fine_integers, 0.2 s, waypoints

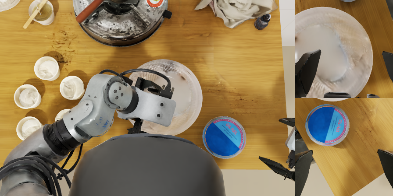R 141 -239 116, 32 59 -74, 87 -50 -2, 81. L 184 -3 76, -15 -54 -83, -96 28 -1, 81. Camera 105 13 774, 17 1 -99, 4 -100 0
14096,-23940,11626,-22744,-13090,-8692,8150,18442,-343,7621,15695,-21050,4902,8133

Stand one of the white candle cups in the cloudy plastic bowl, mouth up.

14798,-24483,12867,-23421,-12420,-9002,8180,20876,6100,7790,15619,-22458,3991,8180
